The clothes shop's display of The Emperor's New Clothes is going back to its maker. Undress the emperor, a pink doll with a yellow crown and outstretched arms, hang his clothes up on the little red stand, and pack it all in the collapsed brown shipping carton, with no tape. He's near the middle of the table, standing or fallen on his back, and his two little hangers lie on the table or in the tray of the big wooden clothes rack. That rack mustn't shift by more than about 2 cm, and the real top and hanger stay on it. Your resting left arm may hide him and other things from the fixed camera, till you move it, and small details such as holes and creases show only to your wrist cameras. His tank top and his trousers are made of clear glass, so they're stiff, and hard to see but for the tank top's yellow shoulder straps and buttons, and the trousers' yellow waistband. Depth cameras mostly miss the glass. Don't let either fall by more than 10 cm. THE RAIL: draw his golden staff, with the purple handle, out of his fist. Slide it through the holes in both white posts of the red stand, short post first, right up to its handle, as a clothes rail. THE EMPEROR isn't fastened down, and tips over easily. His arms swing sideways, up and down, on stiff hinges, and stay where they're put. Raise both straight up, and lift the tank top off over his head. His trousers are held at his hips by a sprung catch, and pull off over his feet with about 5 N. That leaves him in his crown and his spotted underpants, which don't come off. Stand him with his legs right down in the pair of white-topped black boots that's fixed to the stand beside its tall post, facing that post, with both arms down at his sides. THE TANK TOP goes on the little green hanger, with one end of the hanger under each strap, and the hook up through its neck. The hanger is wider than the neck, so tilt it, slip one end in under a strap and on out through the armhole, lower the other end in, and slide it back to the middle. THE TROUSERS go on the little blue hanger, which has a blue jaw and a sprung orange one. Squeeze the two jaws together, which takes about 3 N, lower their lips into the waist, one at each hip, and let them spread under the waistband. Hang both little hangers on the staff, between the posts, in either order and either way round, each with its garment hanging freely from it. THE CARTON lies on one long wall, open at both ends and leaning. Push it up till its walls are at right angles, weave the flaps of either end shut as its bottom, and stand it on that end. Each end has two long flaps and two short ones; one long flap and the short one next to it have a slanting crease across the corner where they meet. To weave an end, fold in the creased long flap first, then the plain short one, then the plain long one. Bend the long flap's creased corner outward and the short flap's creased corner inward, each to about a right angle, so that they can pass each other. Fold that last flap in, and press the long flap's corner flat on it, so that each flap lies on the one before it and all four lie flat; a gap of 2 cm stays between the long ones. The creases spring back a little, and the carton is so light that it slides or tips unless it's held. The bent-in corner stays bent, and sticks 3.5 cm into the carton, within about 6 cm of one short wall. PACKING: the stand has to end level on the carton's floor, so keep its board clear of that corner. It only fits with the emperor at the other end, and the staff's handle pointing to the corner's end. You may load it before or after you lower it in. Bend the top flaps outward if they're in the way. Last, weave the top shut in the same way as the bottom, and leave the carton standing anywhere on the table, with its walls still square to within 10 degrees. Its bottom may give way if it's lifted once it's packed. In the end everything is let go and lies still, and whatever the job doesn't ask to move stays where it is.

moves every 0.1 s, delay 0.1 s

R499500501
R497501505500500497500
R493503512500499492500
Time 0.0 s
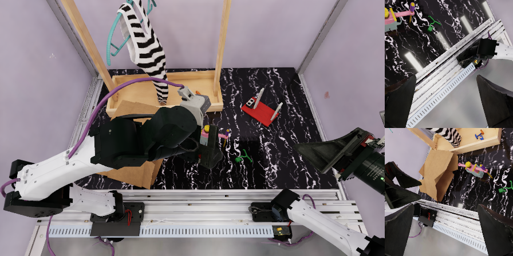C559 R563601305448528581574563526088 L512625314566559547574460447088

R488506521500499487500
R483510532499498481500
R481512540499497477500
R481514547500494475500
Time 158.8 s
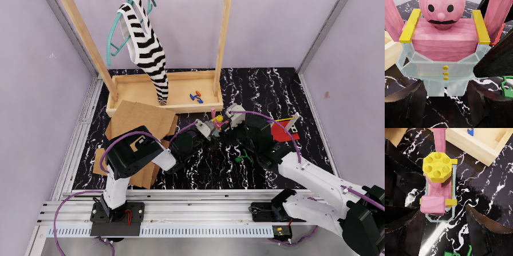C559 R530673358446545571578494563056 L528686363578500563563499422054

R491497508502497502500
R491497507502498502500
R493496505502498502500
R494494503
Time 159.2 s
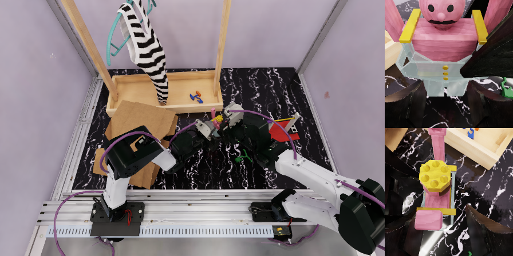C559 R528674360445543571577493564056 L528687363578500563563499422054

R495494502
R496495501
R497495502
R497495502
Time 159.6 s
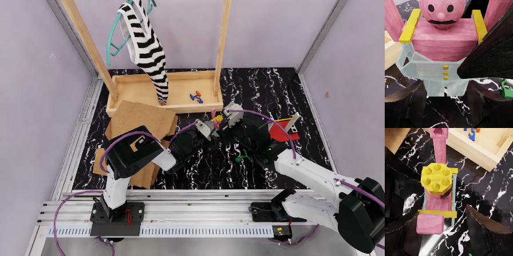C559 R528674360444543571576494564056 L528687363578501563563499422054

R497495502
R497495501
R497495501
R497495502
R497495502
R497495502
R497495501
R497495501
R498495501
R498495501
R498496501
R498495501
R498495501
R498495501
R498495501
R498495501
R498495501
R498496501
R498496501
R498496501
R498496501
R497495501
R497494501
R498494502
R499496502
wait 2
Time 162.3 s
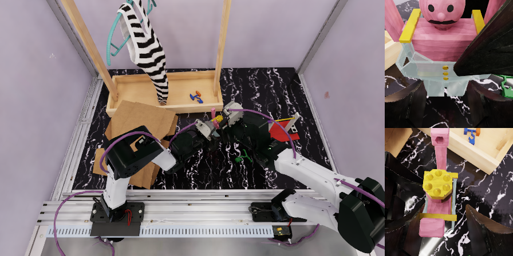C559 R527673361443542571576494564056 L528687363578501563563499422054

hold
R500500500500500500495
R500500500500500500495
R500500500500500499490
R500500500500500499490
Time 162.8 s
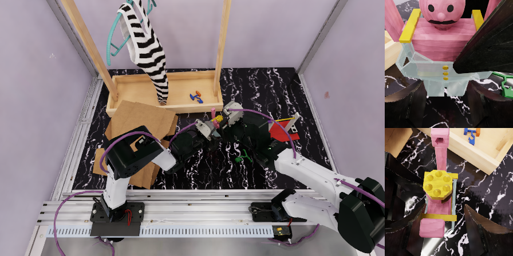C559 R527672361443541571576494565050 L528687363578501563563499422054

R500500500500500499490
R501501500500500500490
R501502500499500499490
R501502500499500499490
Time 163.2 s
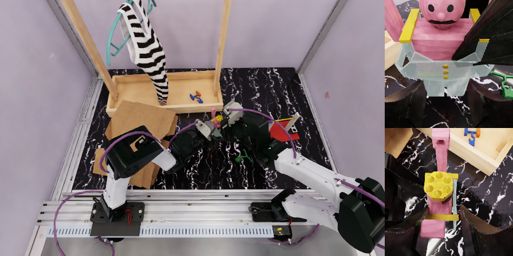C559 R527672361443541571576493565040 L528687363578501563563499422054

R501502500499500499495
R501502499499500499495
R501497499499500500495
R500492498499500499505
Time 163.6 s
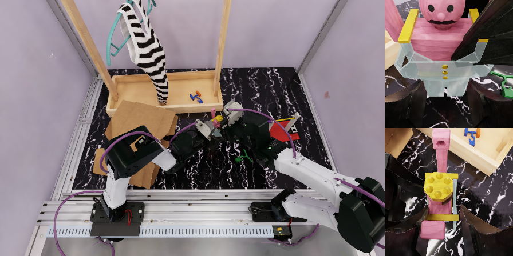C559 R527672361443541571576493565040 L528687363578501563563499422054

R500486498
R500482498
R501480497
R502478495
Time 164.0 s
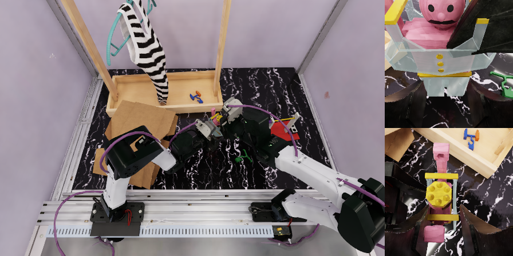C559 R526668362443541571576493565040 L528687363578500563563499422054

R502475495
R501472495
R500471494
R500472493
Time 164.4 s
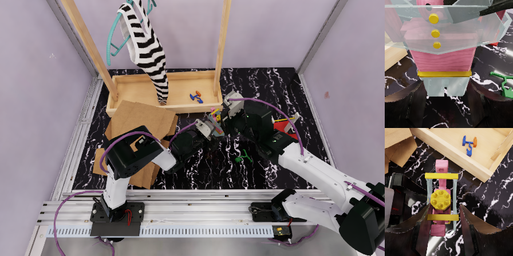C559 R526660362443541571576493565040 L528686364578500563563499422054

R501472493
R502471494
R502471494
R502471494
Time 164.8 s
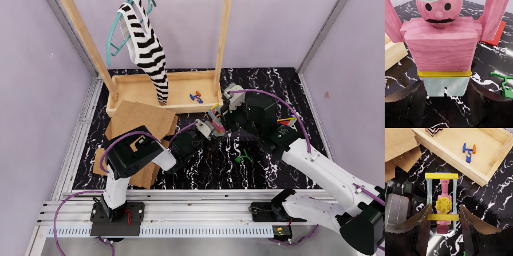C559 R525651361442541570575493566040 L528686364578500563563499422054

R502478494
R503486495498502499500
R504498495497502499500
R504504496497502498500
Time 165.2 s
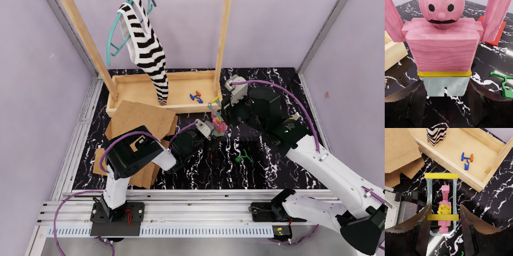C559 R524642361441539571575493566040 L528686364578500563563499422054

R504505496497502499500
R503503497498502499500
R503502498
R502501498
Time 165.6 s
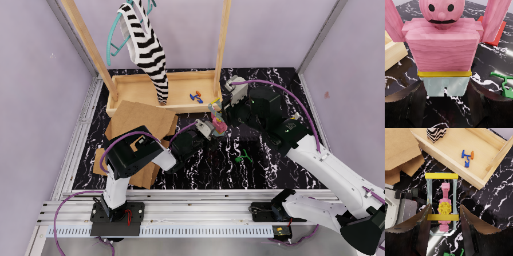C559 R525643360442541570575493566040 L528686364578500563563499422054

R502501498
R502501498
R502501498
R502501498
R502501498
R502501498
R502500499
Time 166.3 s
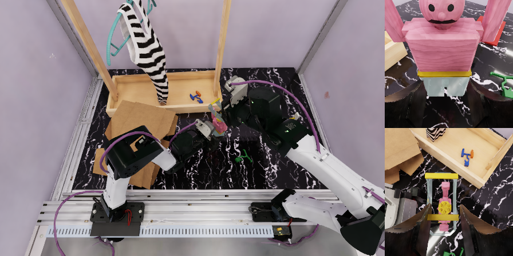C559 R525644360442542570575493566040 L528686363578500563563499422054

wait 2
R501498499
R500498499
R500498499
R500498499
R500498499
R500497499
R500498499
R500498499
R500497499
R500498499
R504494498500503502500
R508490497499506502500
R518482494498513502500
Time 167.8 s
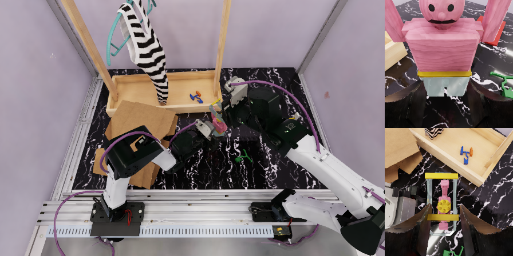C559 R526644360444543571576493565040 L528686363578500563563499422054

R527474491498519502500
R535477489498524503500
R542486487497528502500
R546501487495530501500
